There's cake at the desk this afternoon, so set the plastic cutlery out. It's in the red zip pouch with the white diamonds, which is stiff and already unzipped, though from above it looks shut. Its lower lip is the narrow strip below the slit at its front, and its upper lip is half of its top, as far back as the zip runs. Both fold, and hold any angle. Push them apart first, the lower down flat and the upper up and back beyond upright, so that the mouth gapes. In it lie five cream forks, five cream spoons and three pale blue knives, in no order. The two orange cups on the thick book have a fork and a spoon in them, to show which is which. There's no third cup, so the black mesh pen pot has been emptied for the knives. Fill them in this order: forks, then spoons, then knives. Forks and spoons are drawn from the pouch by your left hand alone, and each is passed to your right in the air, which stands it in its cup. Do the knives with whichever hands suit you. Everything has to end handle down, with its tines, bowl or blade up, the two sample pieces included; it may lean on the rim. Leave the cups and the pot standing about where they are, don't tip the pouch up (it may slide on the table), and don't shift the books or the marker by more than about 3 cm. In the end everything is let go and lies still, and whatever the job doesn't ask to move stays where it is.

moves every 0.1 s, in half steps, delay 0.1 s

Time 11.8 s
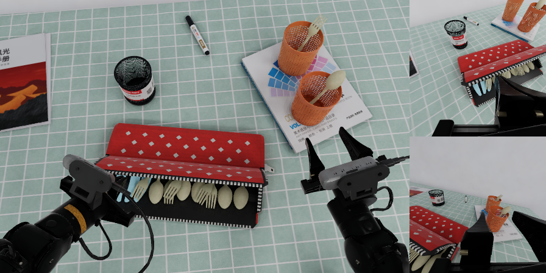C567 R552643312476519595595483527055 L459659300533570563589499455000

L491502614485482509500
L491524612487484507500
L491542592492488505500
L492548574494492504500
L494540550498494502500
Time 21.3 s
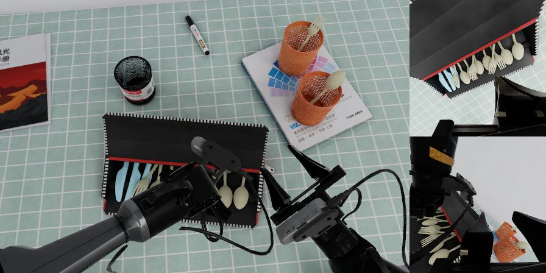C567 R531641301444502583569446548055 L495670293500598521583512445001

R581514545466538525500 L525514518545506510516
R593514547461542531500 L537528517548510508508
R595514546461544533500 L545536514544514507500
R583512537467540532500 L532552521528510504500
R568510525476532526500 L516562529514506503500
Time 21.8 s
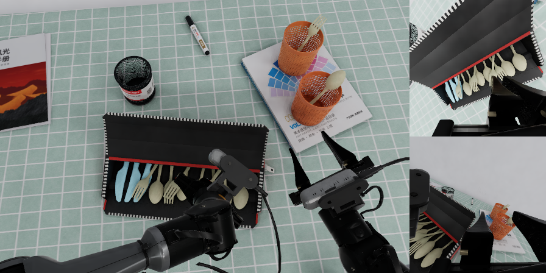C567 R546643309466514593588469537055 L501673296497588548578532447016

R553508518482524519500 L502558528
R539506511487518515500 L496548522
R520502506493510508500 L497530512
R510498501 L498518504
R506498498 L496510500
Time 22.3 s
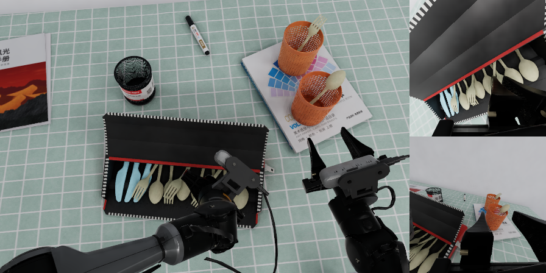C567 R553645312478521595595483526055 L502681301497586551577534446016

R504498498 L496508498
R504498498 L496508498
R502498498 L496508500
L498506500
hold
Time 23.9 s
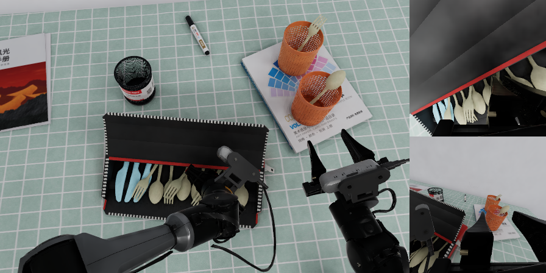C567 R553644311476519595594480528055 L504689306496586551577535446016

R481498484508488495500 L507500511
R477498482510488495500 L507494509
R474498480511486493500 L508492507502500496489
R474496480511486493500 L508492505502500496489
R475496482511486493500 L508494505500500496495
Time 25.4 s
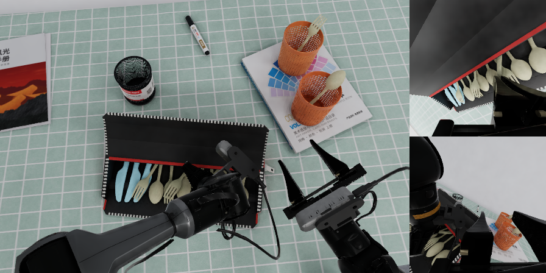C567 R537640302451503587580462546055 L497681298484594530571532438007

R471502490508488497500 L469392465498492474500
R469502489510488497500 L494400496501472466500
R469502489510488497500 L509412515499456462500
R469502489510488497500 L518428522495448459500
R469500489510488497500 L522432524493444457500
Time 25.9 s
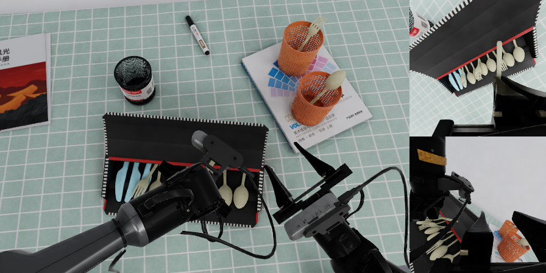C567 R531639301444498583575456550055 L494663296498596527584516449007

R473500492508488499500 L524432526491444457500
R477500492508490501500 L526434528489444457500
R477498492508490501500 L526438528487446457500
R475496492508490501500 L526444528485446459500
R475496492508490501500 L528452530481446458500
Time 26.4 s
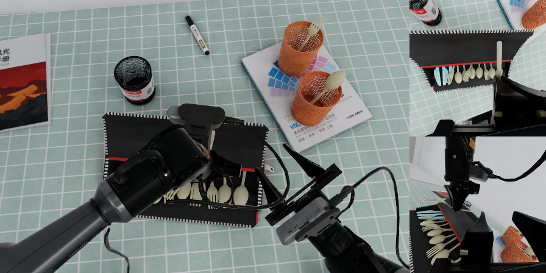C567 R527638300439495579571453552055 L500651303517595526598487486007

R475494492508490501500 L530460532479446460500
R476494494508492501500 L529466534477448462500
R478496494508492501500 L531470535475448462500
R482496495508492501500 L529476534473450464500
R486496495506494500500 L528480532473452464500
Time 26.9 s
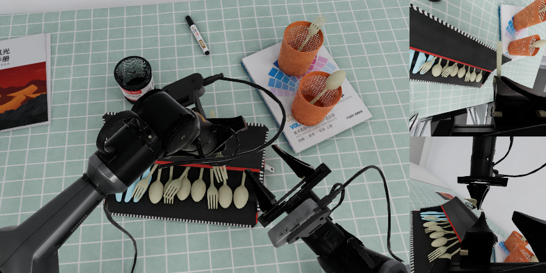C567 R523639300435493576569451553055 L506644312533591523589461526007

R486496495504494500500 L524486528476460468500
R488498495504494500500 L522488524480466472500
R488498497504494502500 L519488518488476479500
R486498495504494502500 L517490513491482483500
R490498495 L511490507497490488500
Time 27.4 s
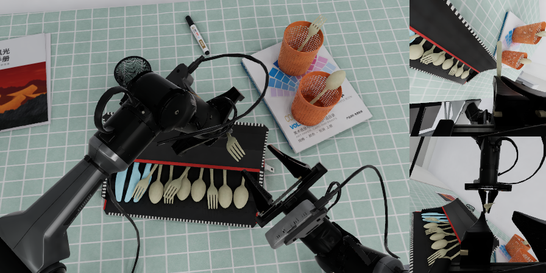C567 R521638299434491574567449554055 L509643318543588521570453554007

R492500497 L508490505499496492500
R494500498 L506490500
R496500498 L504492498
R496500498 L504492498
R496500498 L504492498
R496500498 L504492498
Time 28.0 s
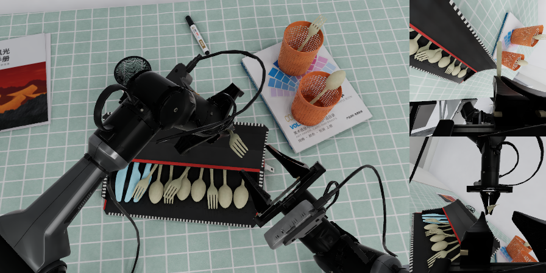C567 R520638299433490573567449554055 L510642318545587521567452557007

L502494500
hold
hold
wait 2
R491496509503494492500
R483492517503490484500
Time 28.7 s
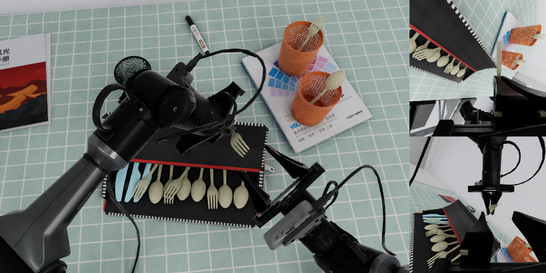C567 R520637299432489573566449554055 L510641318546586521566451556007

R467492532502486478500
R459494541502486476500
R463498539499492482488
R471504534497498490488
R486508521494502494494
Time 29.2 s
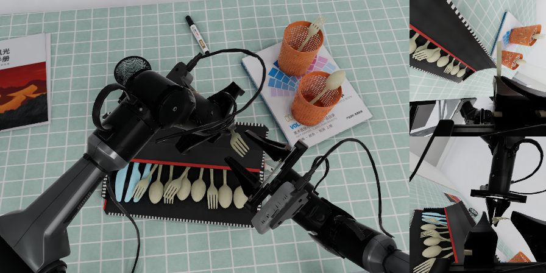C567 R513634305424494565555439558047 L510641319546586521567451556007

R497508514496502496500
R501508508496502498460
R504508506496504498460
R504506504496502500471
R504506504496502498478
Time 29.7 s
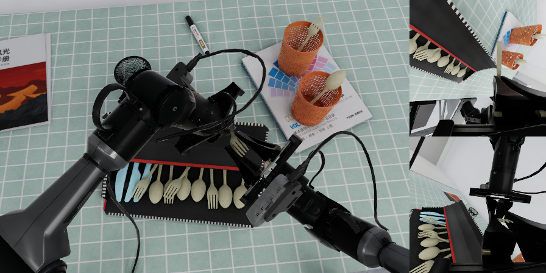C567 R511635307424495565554439558023 L510642318546586521567451556007

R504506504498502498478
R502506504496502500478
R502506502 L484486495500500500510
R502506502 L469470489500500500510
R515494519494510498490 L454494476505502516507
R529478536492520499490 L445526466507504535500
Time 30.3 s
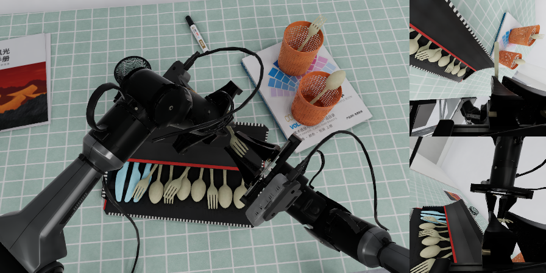C567 R511636307425498566553440559023 L508639318546586521567451556016

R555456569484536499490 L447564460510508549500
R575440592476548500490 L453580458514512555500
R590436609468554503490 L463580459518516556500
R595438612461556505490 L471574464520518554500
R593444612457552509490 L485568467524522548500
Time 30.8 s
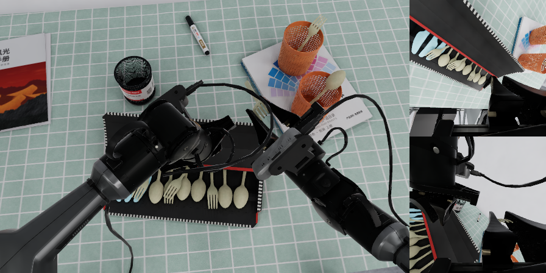C567 R523628323446512583567447552023 L500652310518595525584471546016

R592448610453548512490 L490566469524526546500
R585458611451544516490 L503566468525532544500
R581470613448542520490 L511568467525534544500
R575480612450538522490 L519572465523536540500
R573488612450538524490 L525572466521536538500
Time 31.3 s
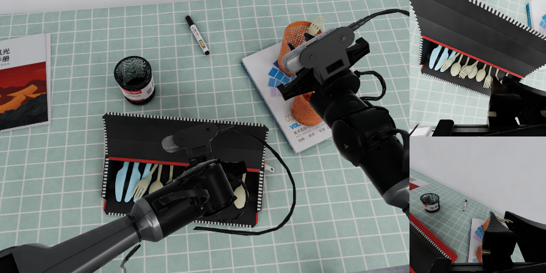C567 R540618347474539588587470539023 L500664302496592539597494524016

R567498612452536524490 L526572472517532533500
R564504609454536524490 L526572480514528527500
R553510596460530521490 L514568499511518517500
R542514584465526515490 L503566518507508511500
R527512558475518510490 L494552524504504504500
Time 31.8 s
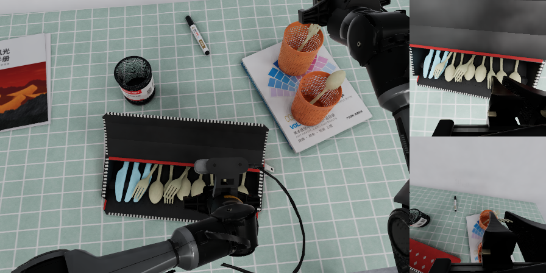C567 R552619370487564576598495521023 L505678298488587548599511505016

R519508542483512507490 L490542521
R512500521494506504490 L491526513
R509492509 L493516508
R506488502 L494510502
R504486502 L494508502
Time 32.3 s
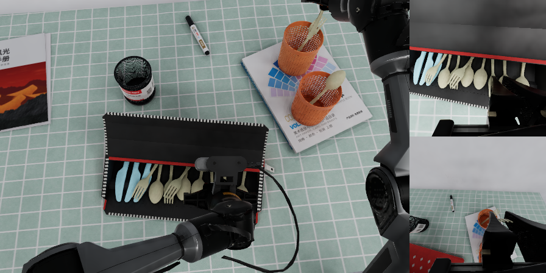C567 R554622377490572568599500514023 L504683301488586549599511504016

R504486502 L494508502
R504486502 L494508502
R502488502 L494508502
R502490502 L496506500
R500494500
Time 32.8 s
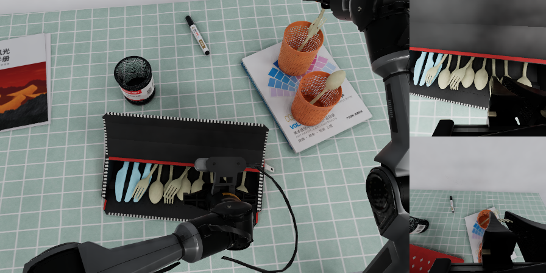C567 R555621377490572569599500514023 L504684301487586550599512504016

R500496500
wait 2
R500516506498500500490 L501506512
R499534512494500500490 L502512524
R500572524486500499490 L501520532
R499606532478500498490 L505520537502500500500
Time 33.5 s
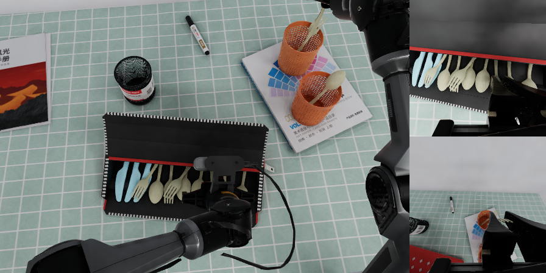C567 R555622378490572569599501514023 L503687302486586549599513505016

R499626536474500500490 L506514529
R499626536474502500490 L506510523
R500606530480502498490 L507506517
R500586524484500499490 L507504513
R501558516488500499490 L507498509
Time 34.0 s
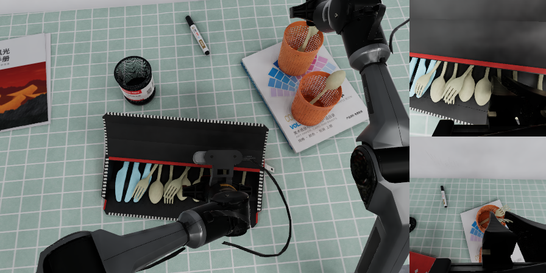C567 R555645384491582556599502513023 L502691307485586549599514505016

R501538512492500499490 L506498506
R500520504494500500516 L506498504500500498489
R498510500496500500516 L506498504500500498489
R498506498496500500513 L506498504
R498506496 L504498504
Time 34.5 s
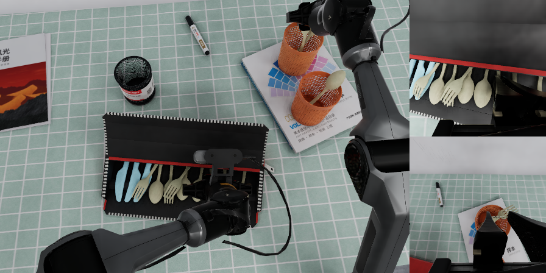C567 R555651386491584554599502513037 L503691307486586550599513505007

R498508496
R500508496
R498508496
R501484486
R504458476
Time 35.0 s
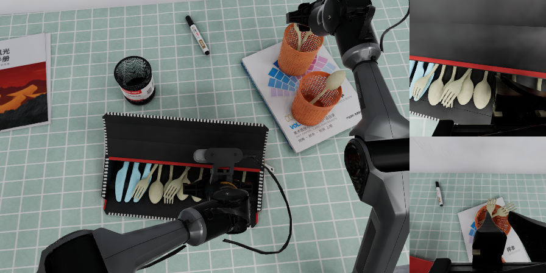C567 R555651386491584553599502513037 L503691308486586550599513505007

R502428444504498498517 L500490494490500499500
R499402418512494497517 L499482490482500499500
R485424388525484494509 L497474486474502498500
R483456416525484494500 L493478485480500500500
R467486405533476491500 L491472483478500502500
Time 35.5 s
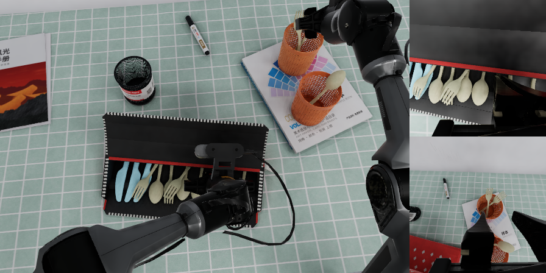C567 R555639371490583556599500516054 L504690307488590542599512503007

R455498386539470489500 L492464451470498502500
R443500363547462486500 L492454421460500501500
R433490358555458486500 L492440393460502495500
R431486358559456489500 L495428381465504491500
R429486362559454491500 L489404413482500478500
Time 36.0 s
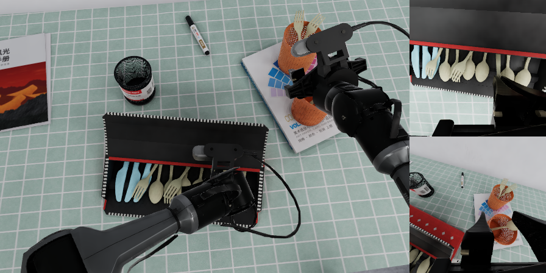C567 R546641344481568571592487537054 L504682296490597522600510500007

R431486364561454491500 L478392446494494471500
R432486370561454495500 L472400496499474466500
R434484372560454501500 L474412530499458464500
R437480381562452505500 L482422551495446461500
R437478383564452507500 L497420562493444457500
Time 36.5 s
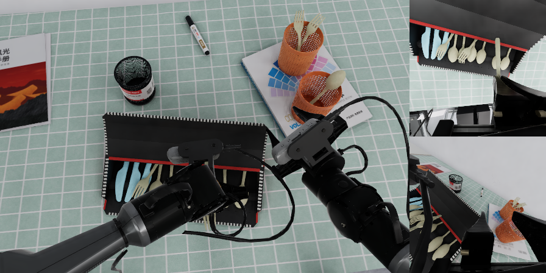C567 R533642316457539582575465556054 L500663291508598517599489513007

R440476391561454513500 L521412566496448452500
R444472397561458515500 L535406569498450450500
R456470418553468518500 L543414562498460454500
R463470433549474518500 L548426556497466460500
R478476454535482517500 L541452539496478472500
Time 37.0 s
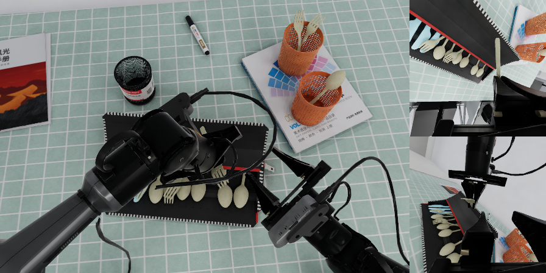C567 R522638297432503574562447559054 L505645306531592523580461545007

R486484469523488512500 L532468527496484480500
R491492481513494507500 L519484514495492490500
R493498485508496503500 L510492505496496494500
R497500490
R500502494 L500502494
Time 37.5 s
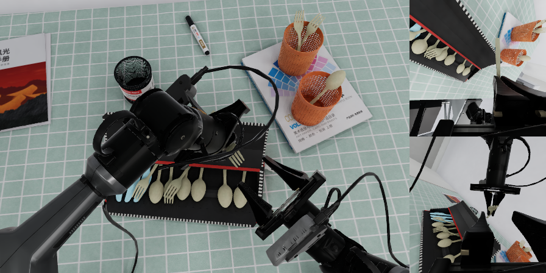C567 R519636293428490569561443556054 L510640311540588525572453552007

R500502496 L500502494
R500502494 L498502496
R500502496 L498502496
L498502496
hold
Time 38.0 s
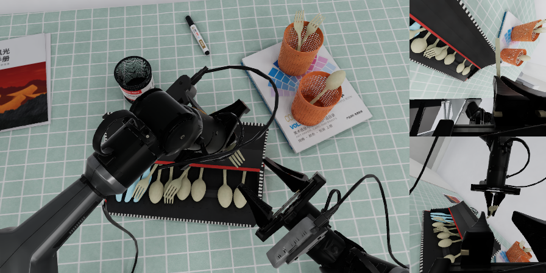C567 R519636293428490569561443555054 L510640311540588525571453552007

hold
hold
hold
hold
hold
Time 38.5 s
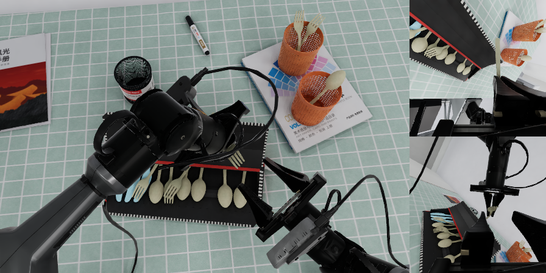C567 R519636293428489569561443555054 L510640311540589524571454553007

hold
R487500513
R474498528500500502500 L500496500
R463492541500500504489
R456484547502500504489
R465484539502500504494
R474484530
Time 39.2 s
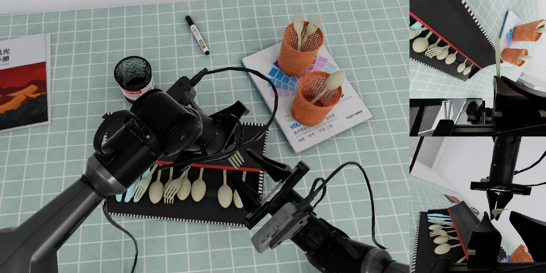C567 R513637299428491568560444556044 L510641311539589524572454553007

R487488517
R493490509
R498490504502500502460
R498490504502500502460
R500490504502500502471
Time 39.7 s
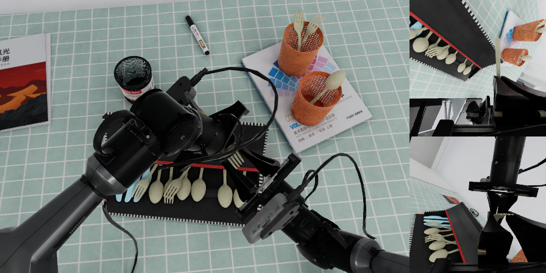C567 R511637301428490569561444556026 L510641311539589524572454553007

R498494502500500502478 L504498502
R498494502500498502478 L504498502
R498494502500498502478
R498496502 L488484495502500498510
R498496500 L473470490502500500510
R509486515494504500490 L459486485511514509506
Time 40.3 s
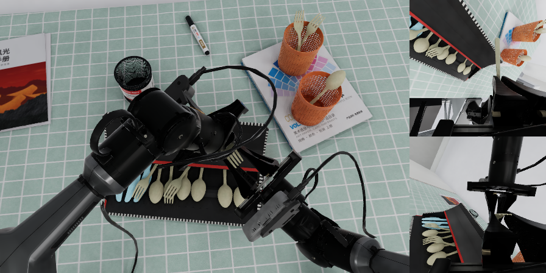C567 R510636302428489568561444556023 L509638311540588525571453553013

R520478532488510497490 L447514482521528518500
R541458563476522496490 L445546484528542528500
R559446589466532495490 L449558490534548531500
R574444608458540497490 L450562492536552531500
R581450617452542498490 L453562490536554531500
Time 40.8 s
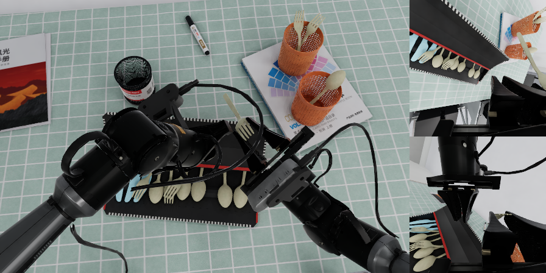C567 R516627313437499577568451554023 L500641306536589529585456529016

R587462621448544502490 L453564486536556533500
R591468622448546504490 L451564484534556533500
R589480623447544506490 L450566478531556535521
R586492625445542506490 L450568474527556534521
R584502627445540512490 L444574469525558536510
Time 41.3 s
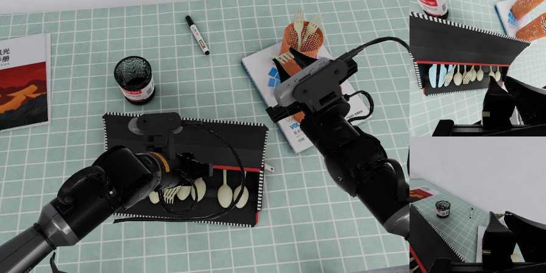C567 R533616338464525590585469543023 L490654302530589535595473487031

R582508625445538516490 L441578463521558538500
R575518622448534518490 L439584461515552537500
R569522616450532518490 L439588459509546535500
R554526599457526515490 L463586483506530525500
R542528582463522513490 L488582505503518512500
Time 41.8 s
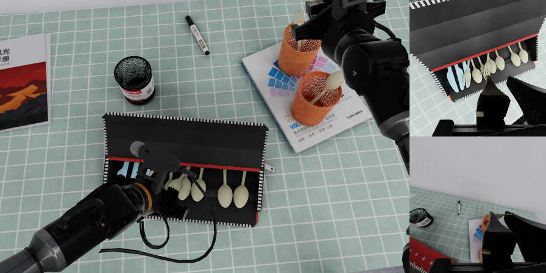C567 R548616365483553583596490526023 L479669294522591535588497453036

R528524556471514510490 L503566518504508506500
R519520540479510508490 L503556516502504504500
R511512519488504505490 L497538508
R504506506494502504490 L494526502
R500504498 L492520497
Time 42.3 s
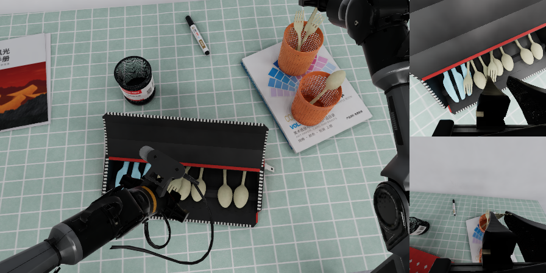C567 R552619376488564576598498518023 L479678296522590537586500449036

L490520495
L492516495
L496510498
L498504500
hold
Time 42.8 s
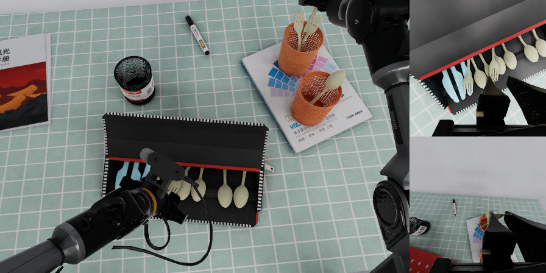C567 R552619376487565575599499517023 L479680296520591536586501448036

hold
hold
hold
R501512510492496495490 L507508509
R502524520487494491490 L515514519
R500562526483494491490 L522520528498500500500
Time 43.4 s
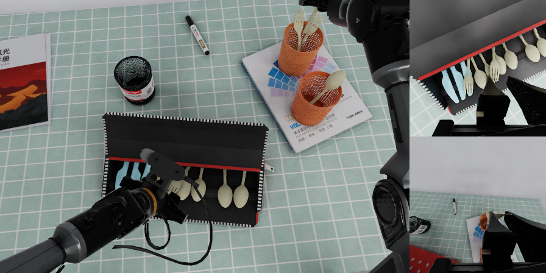C567 R552620376487567574598499518023 L479682296520592535586501448036

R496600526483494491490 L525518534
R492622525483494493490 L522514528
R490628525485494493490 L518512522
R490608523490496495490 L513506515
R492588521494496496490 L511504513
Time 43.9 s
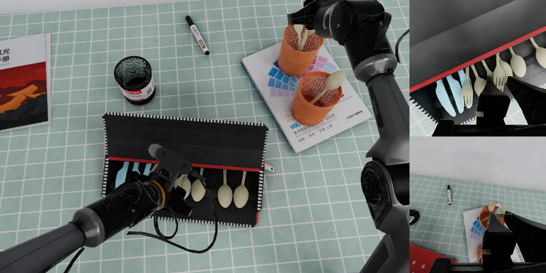C567 R552641379488577562597496523023 L481687300519592534586501449036

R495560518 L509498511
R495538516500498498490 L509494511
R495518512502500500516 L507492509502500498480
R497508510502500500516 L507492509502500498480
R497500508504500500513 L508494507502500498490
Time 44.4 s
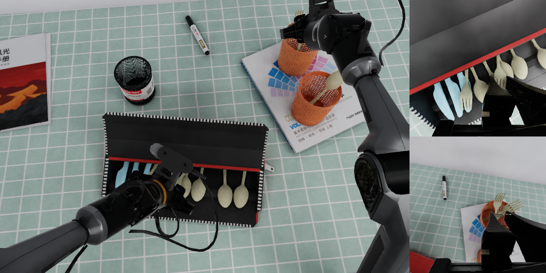C567 R551652381489580559597495525030 L481688301519592534586501449025

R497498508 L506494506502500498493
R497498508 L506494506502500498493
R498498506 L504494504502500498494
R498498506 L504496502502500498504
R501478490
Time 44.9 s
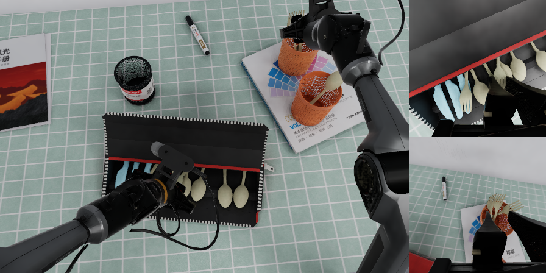C567 R551652382489579560597495525037 L482687302520592535586501449023

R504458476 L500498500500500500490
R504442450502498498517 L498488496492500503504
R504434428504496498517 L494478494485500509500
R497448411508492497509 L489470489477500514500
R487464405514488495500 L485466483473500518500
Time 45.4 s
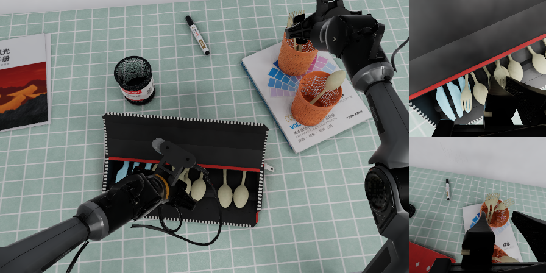C567 R552643374488578562597494525053 L483685302519593532586501449023

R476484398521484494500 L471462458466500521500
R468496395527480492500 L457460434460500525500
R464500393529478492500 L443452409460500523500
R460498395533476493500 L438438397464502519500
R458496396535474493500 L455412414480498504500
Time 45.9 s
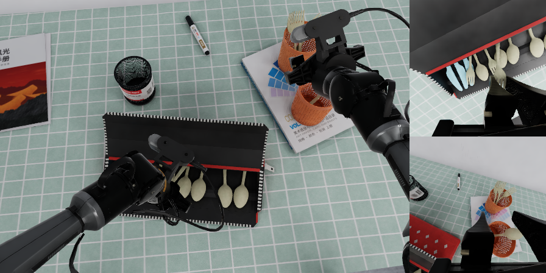C567 R548643352484569570593486535054 L476676294505599512586502450023

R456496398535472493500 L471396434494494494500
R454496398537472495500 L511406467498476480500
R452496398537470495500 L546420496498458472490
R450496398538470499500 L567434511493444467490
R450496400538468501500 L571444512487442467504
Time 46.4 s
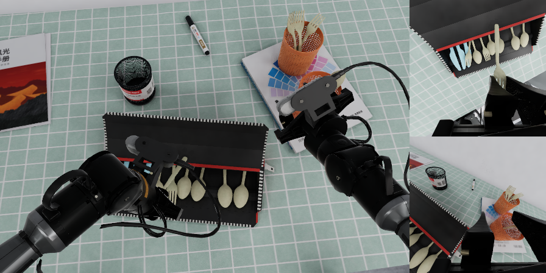C567 R539644331471553580584473548054 L477658287513599511592492463023

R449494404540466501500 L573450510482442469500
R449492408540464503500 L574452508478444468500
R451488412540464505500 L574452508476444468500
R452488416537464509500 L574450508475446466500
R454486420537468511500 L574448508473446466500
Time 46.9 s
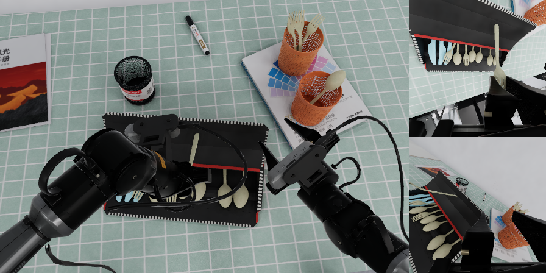C567 R530645312451531582571460558054 L492646293532594513594467504023

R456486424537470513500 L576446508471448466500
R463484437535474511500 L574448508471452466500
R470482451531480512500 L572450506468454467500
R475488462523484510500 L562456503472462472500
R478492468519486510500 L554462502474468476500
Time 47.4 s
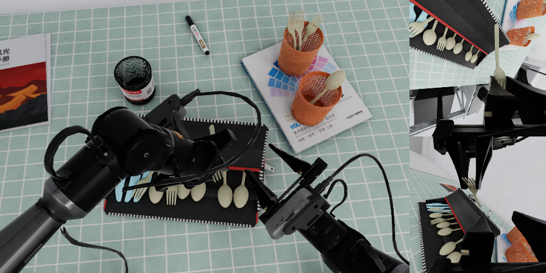C567 R522642300435507576564451559054 L506635297549586512576451543023

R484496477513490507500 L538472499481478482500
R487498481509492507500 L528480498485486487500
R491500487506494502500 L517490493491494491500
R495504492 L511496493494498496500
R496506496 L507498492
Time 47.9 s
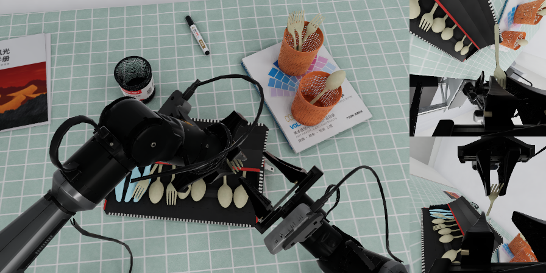C567 R520640297431497572563448558054 L512631298556582512564449558023

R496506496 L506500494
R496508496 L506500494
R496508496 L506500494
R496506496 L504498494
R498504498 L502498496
